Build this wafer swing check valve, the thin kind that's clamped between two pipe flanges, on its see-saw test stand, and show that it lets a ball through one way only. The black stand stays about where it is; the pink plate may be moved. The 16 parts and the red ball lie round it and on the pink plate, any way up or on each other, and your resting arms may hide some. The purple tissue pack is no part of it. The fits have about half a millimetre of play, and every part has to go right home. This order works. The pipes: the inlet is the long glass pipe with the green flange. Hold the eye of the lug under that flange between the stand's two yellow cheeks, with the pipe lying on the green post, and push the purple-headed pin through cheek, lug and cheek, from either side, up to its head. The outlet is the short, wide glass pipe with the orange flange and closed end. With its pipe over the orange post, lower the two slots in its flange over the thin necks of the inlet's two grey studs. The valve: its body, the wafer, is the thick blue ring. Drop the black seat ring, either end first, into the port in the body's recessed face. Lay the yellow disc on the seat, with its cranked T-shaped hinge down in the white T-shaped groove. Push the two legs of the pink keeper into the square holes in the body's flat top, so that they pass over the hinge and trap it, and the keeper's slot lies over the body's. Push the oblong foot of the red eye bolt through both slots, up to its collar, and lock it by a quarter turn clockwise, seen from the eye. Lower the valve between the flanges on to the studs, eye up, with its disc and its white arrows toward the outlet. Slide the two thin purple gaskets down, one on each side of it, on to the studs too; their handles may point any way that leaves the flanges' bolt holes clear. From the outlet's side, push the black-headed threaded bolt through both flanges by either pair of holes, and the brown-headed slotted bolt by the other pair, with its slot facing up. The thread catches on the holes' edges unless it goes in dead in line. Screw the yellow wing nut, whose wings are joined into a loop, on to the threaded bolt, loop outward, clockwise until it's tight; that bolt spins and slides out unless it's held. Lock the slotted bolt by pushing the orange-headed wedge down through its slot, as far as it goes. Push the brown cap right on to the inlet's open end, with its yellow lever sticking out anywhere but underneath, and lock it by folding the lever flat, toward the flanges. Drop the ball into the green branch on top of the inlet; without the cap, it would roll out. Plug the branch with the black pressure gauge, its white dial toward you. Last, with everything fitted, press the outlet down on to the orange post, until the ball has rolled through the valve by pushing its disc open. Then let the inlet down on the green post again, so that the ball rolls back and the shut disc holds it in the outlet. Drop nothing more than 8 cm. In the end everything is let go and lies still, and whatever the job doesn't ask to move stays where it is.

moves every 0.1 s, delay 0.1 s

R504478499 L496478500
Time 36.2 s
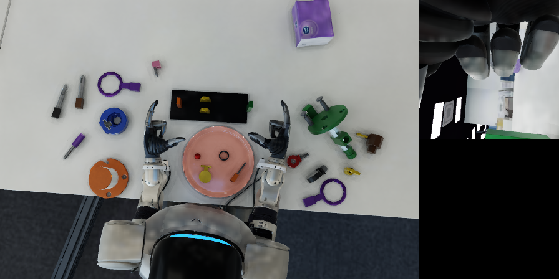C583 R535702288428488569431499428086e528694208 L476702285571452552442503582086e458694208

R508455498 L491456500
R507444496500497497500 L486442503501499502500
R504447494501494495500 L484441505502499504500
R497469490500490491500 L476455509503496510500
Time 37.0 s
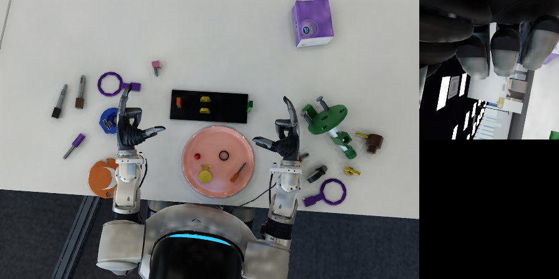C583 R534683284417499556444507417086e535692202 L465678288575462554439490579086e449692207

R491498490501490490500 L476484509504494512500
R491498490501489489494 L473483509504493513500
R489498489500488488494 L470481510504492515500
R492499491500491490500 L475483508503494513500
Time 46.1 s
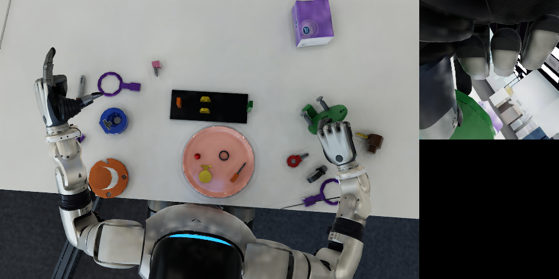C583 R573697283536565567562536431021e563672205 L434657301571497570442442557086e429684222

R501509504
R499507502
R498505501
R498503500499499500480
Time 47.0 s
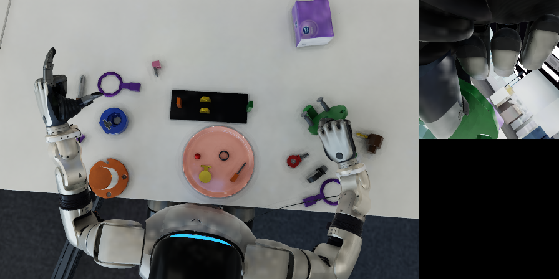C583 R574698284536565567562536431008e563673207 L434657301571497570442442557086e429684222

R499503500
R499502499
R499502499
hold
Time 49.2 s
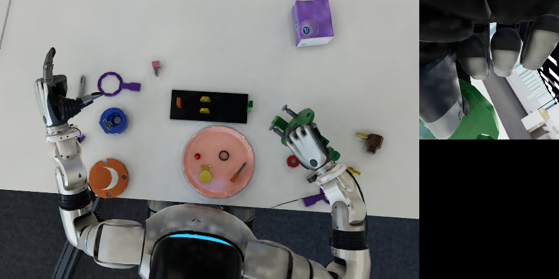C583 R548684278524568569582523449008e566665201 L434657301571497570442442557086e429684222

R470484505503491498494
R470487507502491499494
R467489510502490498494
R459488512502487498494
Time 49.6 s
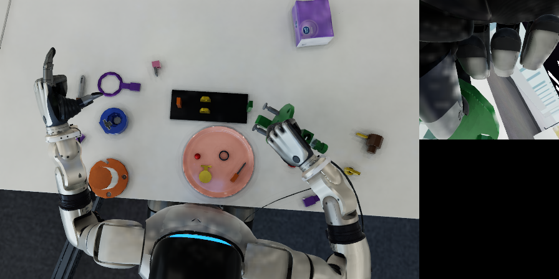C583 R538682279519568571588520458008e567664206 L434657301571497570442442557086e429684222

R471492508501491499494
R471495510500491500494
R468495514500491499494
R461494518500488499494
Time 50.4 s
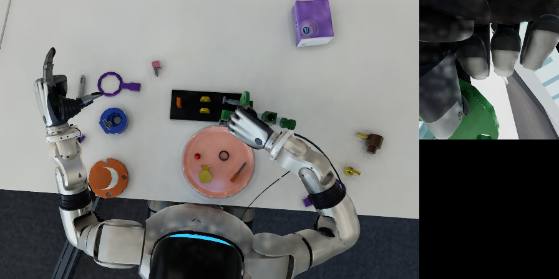C583 R513682287503570571598512484008e564668228 L434657301571497570442442557086e429684222

R479498518501494499494
R484497515502496500494
R487496514503497501494
R491496513503498501494
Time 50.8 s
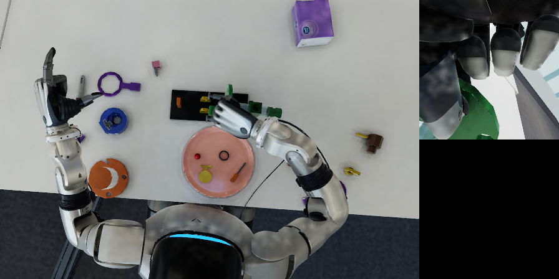C583 R508684290501572569599509490008e560669235 L434657301571497570442442557086e429684222

R492495513504498502494
R492494512504498502494
R492493512505498502494
R492491513505499502494
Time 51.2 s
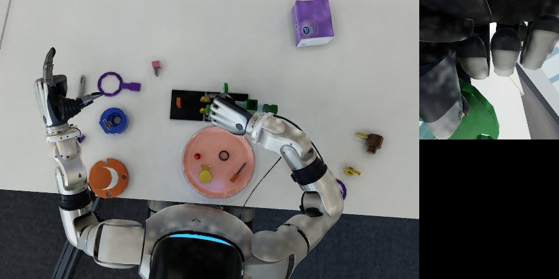C583 R506687292500573568599507492008e558670238 L434657301571497570442442557086e429684222

R492492512504498503494
R492492509503498503494
R493492506503499503494
R494492504503499503494
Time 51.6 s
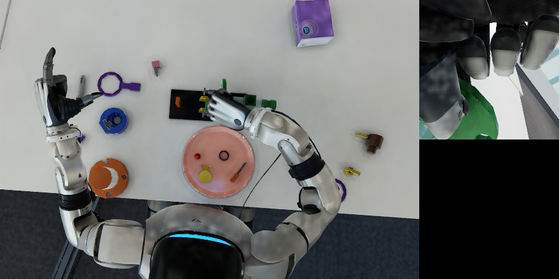C583 R505687295500572569600507493008e557669240 L434657301571497570442442557086e429684222

R494492504503499503494
R494491504503499503494
R494491504503499503494
R496492503503499503494
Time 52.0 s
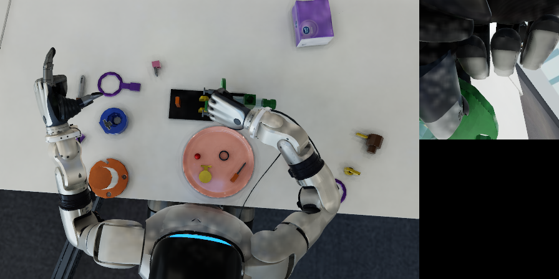C583 R505687295500572570600507493008e557670240 L434657301571497570442442557086e429684222

R497493503503499502494
R498493502
R500496502
R502497502
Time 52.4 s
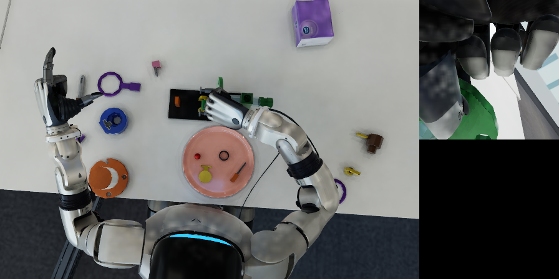C583 R504686295497571571599509495008e556670240 L434657301571497570442442557086e429684222

R502497502
R501498501
R501498501
hold
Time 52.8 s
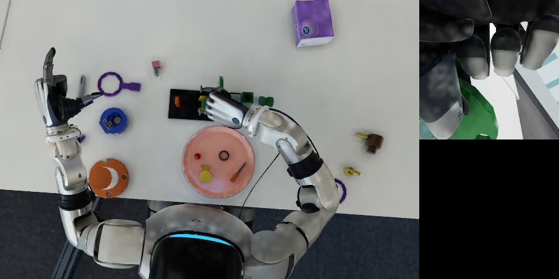C583 R504685296498570571599509495008e556669240 L434657301571497570442442557086e429684222

hold
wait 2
R500500500501501500494
R499500500503502500494
R499500500503502500494
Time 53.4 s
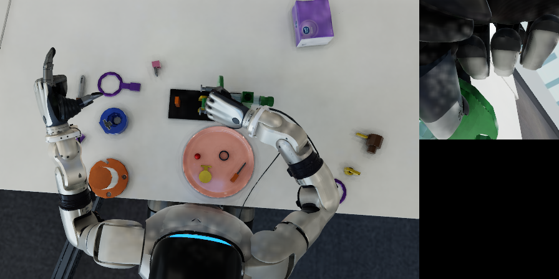C583 R504685296498569572599509494008e556670240 L434657301571497570442442557086e429684222

hold
hold
hold
hold
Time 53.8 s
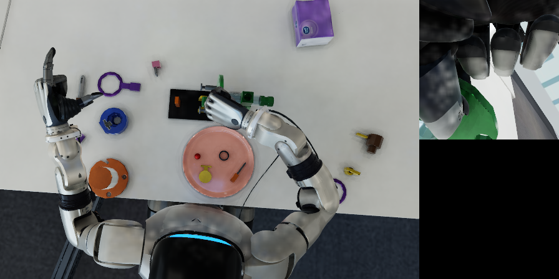C583 R504685296499568574599509493008e556670240 L434657301571497570442442557086e429684222

hold
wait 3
R499501500
R499502500500500499494
R500502500
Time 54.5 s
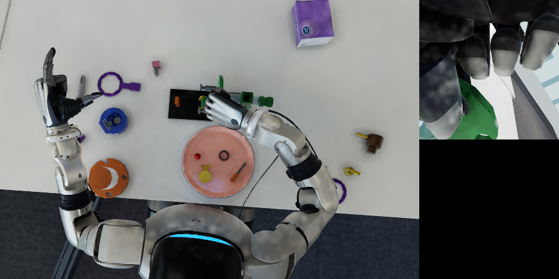C583 R503685296499568573599509493008e556670240 L434657301571497570442442557086e429684222

R500502500
hold
hold
hold
hold
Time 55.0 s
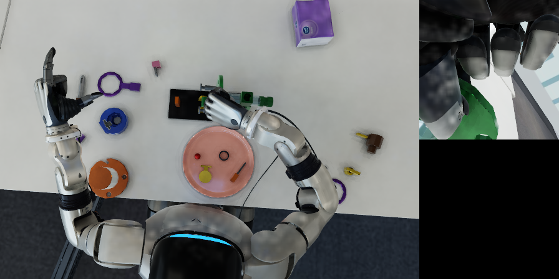C583 R503685296500568574599508493008e556670240 L434657301571497570442442557086e429684222

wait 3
R500501501
R500502502
R500503501
R500503501
R500502501
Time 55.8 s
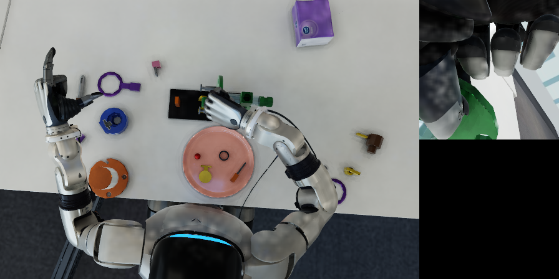C583 R503686296500568573599508493008e556671240 L434657301571497570442442557086e429684222

R501503501
R501504500
R500504499
R500504499
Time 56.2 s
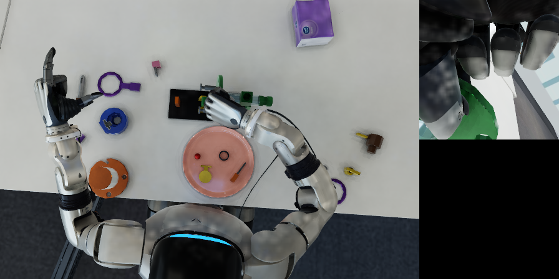C583 R503687296499568574599508493008e556671240 L434657301571497570442442557086e429684222

R501504500e503496499
R500505500e503496499
R501506500
R500503500
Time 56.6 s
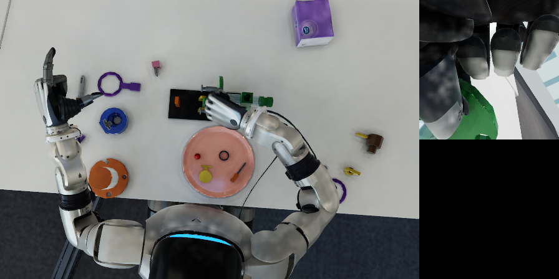C583 R504689296501567574600507493008e556670240 L434657301571497570442442557086e429684222

hold
hold
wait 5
R500502500
R499504500
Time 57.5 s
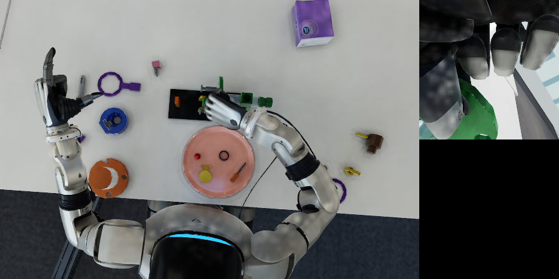C583 R504689296500568574599508493008e556670239 L434657301571497570442442557086e429684222

R499506500
R499507500
R498505500
R498503500
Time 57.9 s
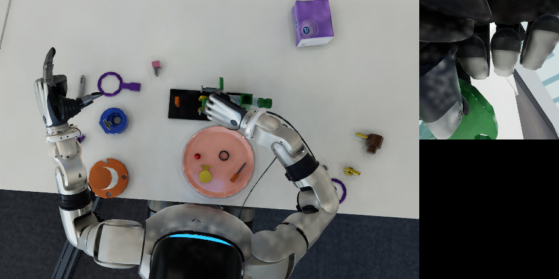C583 R504691296500568573599508492008e556671239 L434657301571497570442442557086e429684222

R498501500
hold
hold
R498500499
hold
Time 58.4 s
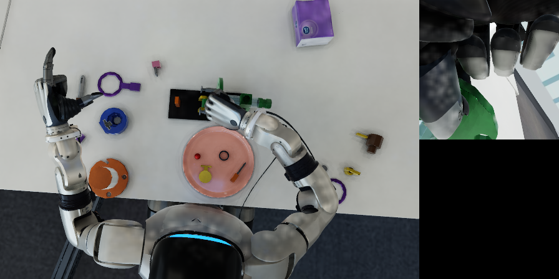C583 R504691296500568573599508492008e556671239 L434657301571497570442442557086e428683221

hold
L490501498493498503500
L479502497486497507500
L474504495482495509500
L475507494481495508500
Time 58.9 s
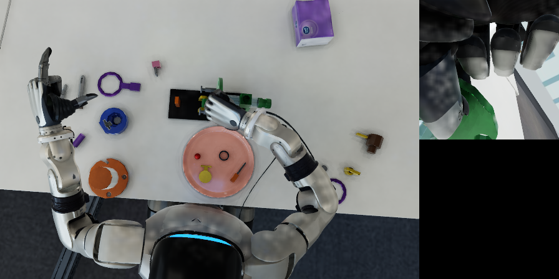C583 R504691296500568573599508492008e556671239 L430658300570509571444444562086e426681220

L477511493481495508500
L478510493481495509500
L479512493481494509493
L479512494481494509493
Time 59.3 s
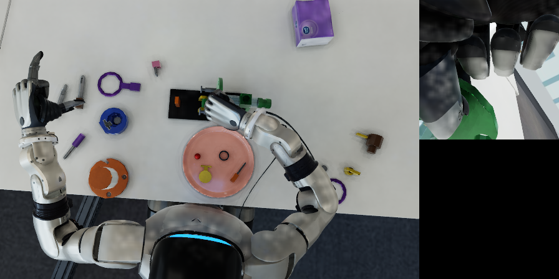C583 R503691296500568574599508492008e556671239 L423661298564533569448454571085e420673218

L480514493481494509491
L479514493481493510494
L480515493481493510491
L481515493482493510494
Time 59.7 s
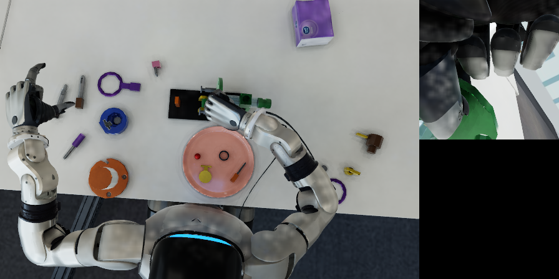C583 R503691296500568574599508493008e556671239 L418667296555559560449467579071e416665217

L482516493482493510491
L483519492481493510493
L484519492480494511487
L485520492480494511490
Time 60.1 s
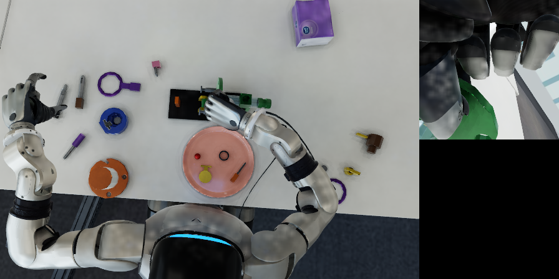C583 R503691296500568574599508493008e556671239 L414672293545575549448477582059e415658218

L485521492481493511486
L486522492481492510490
L486523491481492510489
L486523491481492510494
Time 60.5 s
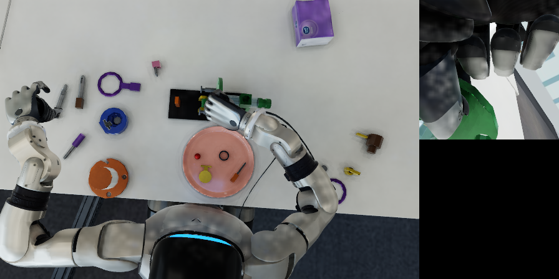C583 R503691296500568573599508493008e556671239 L411679291533589531447490584040e414651222

L488525490481492510491
L488527489480492510494
L488530487479492511500
L487535483478491511500
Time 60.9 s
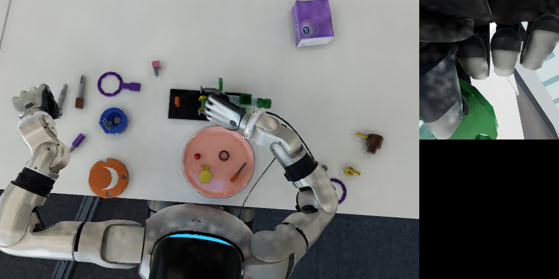C583 R503691296500568573599508493008e556671239 L411685290521597514443500582030e415645229

L488539480476491512500
L489538481476492513500
L491533484478493514500
L492532485479493514500
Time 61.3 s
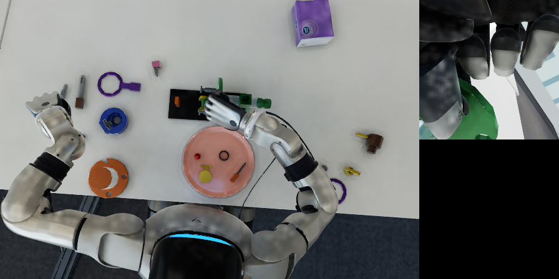C583 R503691296500568573599508493008e556671239 L410696286511599490437515577030e417650237

L494530487480494514500
L495527489482494513500
L494520491487495511500
L495515493490496509500
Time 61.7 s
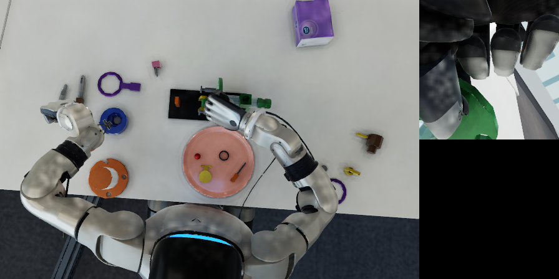C583 R503691296500568573599508493008e556671239 L411707283500595468432524569030e421657245

L496511495493497507500
L499510498495498505500
L498508498496498505500
L499506500497498504500
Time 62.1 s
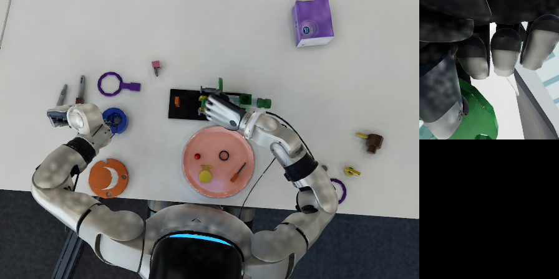C583 R503691296500568573599508493008e556671239 L412712281496591458429526565030e423660248

L498505500497498504500
L499505500497498504500
L499505500497499504500
L498503501499499504500
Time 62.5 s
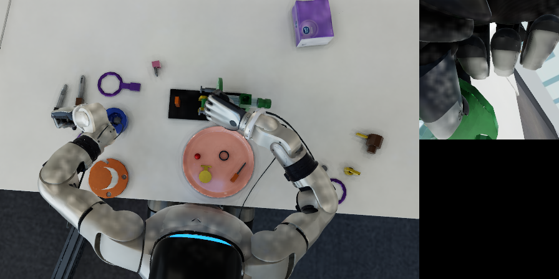C583 R503691296500568573599508493008e556671239 L413715280494588454427528562030e425663250

L497500502500499503500
L497498503
L497497503
L498498502
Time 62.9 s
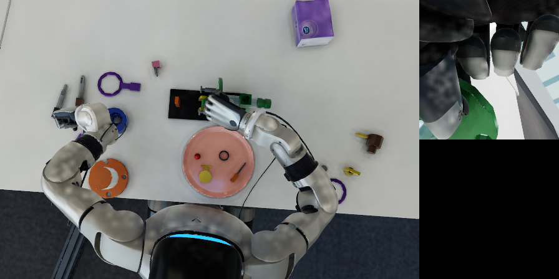C583 R503691296500568573599508493008e556671239 L413715280493588452426528561030e426663250

L498498502
L498498502
L499498502
L499499501
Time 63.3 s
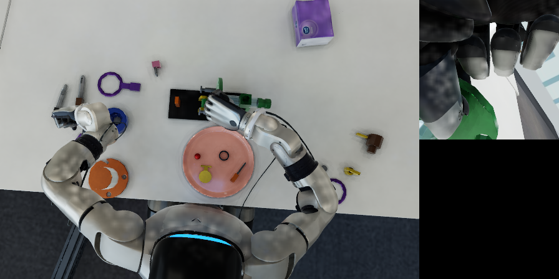C583 R503691296500568573599508493008e556671239 L412715280492588453426526561030e426663251

hold
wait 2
L499505498
L499508496
L499510495
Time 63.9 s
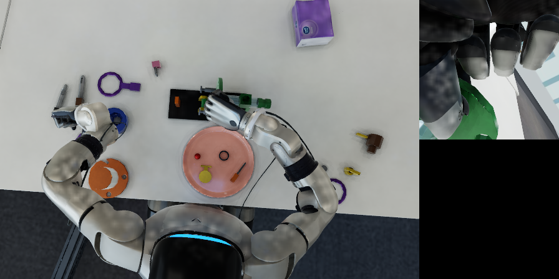C583 R503691296500568573599508493008e556671239 L412716280491588453426526562030e426664251

L500508496
L500508496
L500507496
L499508495
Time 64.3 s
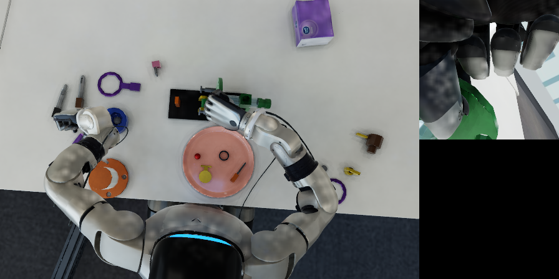C583 R503691296500568573599508493008e556671239 L412718278491588453426526562029e427666250

L499507496
L500505497
L500502499
L500501499500500500472
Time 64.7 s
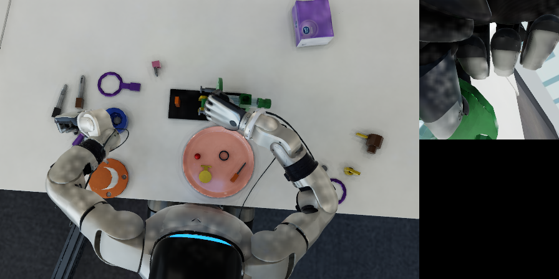C583 R503691296500568573599508493008e556671239 L411720278491588453426525562029e427667249

L500501499500500500472
L501501499500500499488
L501501499499500499488
L501501499499500499488
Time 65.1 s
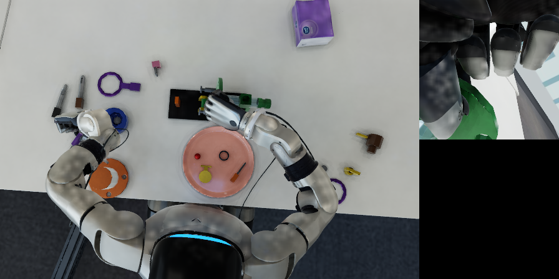C583 R503691296500568573599508493008e556671239 L411720278491588454426525562015e427667249

hold
hold
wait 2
L500486499
L500471499501501500490
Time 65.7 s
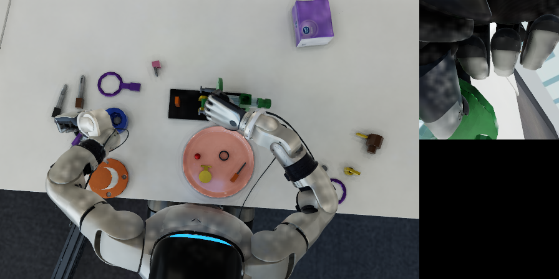C583 R503691296500568573599508493008e556671239 L411720277492588453426526562015e426666249

L503469500504509500490
L506476502507517500490
L512484502509521498490
L514487504510522498490
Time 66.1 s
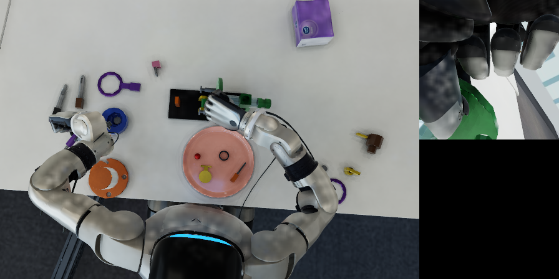C583 R503691296500568573599508493008e556671239 L412711276488589457433525570015e422659246

L517488506512522498490
L518489506512522498490
L518489505512522498490
L519489505512522498490
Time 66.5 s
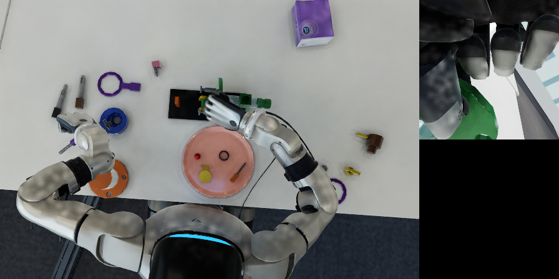C583 R503691296500568573599508493008e556671239 L417709275481593469454519586015e418656241

L520489505512522498490
L521490506512522498490
L522491505512522498490
L522491505512522498490
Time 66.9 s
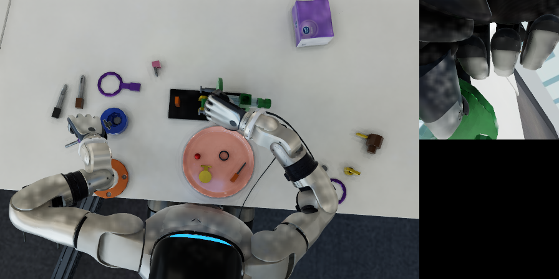C583 R503691296500568573599508493008e556671239 L422707275478596485477510597015e416654236

L523492504512522498490
L524492504511522498490
L525493503511522497490
L526493503511523497490e497501487
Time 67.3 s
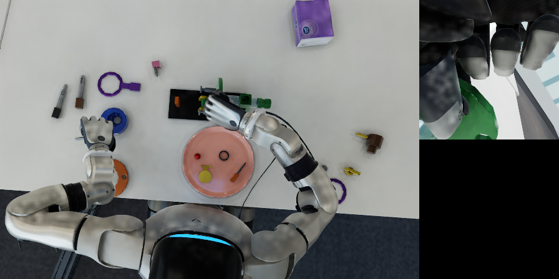C583 R503691296500568573599508493008e556671239 L429706275479598501502500600015e415653233

L527495502511522497490e498503487
L529493505513523498490
L531492506513523497490
L530496501511523497490
